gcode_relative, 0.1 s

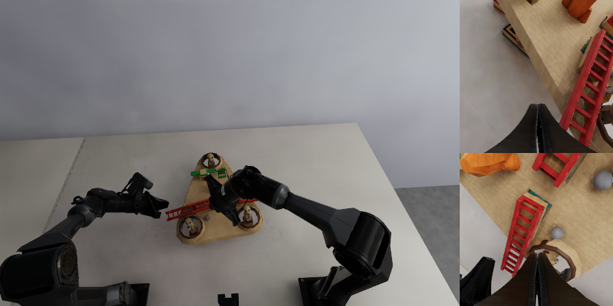R 236 24 202, 21 44 -88, -75 -51 -43, 0. L 275 197 146, 29 -65 -70, -66 -67 34, 0. Camera -96 -35 887, 62 0 -79, -3 -100 -3

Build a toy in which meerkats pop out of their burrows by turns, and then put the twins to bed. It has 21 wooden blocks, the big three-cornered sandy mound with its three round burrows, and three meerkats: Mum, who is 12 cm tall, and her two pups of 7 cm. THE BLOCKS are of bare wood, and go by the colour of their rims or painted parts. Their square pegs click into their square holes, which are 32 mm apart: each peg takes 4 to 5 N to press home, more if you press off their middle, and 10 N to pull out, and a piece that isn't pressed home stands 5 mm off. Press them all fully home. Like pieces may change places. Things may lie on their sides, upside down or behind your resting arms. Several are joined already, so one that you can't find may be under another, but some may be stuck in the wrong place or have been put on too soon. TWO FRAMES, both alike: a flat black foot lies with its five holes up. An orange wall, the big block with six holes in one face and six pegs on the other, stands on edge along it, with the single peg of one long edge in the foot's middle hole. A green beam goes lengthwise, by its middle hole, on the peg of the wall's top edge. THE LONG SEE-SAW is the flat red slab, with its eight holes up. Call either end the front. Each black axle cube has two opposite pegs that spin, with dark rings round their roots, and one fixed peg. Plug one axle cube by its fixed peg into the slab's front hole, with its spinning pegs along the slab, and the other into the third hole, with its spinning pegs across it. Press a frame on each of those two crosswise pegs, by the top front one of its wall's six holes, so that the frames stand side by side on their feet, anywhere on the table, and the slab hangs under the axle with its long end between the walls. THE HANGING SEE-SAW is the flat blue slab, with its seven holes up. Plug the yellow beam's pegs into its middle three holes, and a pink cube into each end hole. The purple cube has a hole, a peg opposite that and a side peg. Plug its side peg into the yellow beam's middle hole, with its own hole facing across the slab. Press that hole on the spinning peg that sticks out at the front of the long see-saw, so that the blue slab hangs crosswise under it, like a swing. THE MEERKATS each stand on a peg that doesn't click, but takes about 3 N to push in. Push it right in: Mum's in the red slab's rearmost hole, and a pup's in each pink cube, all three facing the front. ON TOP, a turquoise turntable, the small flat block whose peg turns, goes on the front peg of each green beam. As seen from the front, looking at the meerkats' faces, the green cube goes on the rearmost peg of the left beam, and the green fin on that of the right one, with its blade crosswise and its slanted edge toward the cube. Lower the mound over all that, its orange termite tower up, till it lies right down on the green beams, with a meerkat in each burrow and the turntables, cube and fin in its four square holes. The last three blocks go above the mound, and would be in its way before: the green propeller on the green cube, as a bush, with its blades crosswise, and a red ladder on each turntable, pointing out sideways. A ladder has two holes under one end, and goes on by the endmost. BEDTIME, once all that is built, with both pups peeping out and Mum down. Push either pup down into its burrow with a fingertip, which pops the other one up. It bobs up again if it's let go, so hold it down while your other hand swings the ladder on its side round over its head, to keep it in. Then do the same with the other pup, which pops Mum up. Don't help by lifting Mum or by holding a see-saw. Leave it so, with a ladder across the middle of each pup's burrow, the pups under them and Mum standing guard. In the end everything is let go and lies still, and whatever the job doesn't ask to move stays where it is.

T1 G91 G1 X-3.4 Y5.8 Z0.5 A0.8 B0.0 C-0.2 S0.0
T2 G91 G1 X0.3 Y-0.4 Z0.4
